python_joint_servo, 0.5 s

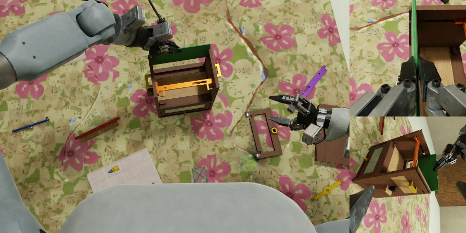R joints -36 12 -45 82 -54 47 43, 354 -268 301, 32 89 -31, 33 20 92, 101. L joints -14 -57 79 -70 -58 7 36, 551 -15 280, 9 -70 -71, -99 -14 1, 5. Camera 97 6 1200, 26 0 -97, -2 -100 0
right.servo_j([-0.633, 0.207, -0.780, 1.429, -0.942, 0.812, 0.757])
right.gripper.move(0.101)
left.servo_j([-0.238, -0.987, 1.371, -1.228, -1.021, 0.128, 0.632])
left.gripper.move(0.005)

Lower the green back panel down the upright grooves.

left.servo_j([-0.163, -1.021, 1.344, -1.152, -0.977, 0.092, 0.635])
left.gripper.move(0.000)
